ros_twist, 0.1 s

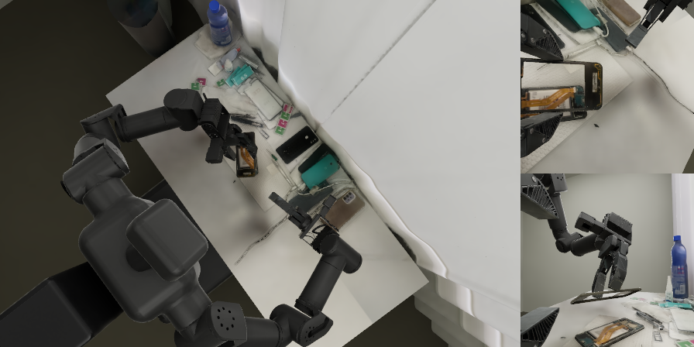R 315 -50 158, -26 97 1, 0 1 -100, 108. L 324 90 95, 4 -59 -80, -76 51 -41, 73. Camera 297 -41 1500, 3 4 -100, 81 -59 0

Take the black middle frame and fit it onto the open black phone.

right_twist: {linear: {x: -0.002, y: -0.003, z: -0.005}, angular: {x: -0.05, y: 0.00, z: 0.02}}
right_gripper: {position: 0.108}
left_twist: {linear: {x: 0.018, y: 0.018, z: -0.054}, angular: {x: 0.49, y: 0.51, z: 0.16}}
left_gripper: {position: 0.063}
